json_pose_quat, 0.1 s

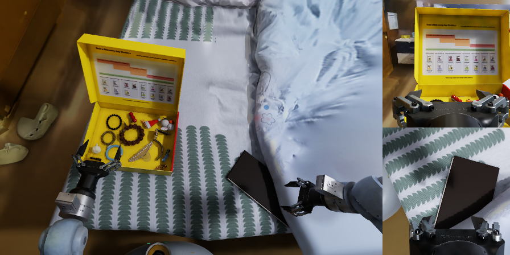R 340 -403 138, 10 21 -97, 90 -44 -1, 74. L 536 201 167, 95 -17 -27, -18 -98 0, 103. Camera 300 1 873, 37 -12 -92, -5 -99 11
{"right": {"position": [0.340, -0.403, 0.138], "rotation": [0.065, -0.842, -0.527, -0.098], "gripper": 0.074}, "left": {"position": [0.536, 0.201, 0.167], "rotation": [0.053, 0.793, -0.071, 0.603], "gripper": 0.103}}

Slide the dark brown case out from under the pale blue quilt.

{"right": {"position": [0.370, -0.402, 0.121], "rotation": [0.060, -0.818, -0.567, -0.077], "gripper": 0.059}}
